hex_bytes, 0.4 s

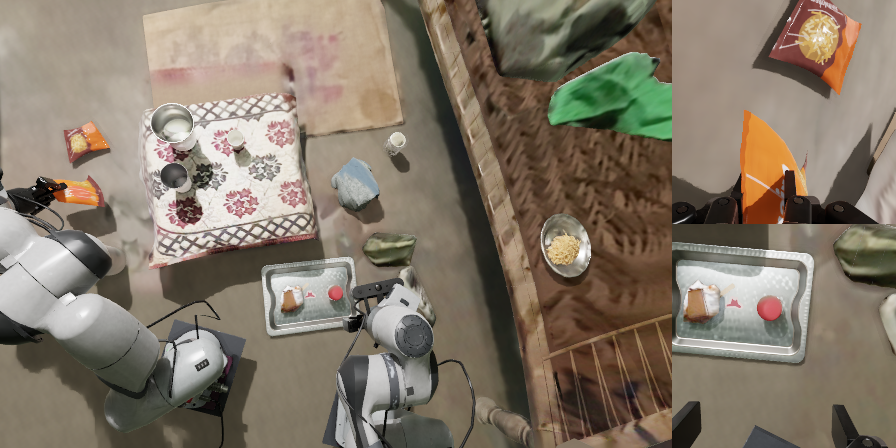R 234 1006 -102, 0 100 0, 98 0 19, 88. L -655 1260 262, 35 82 46, 52 -57 63, 25. Camera 1386, 15 98 14, 99 -15 0

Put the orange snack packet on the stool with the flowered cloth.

8008008008008008000197FC800805801802809FFD
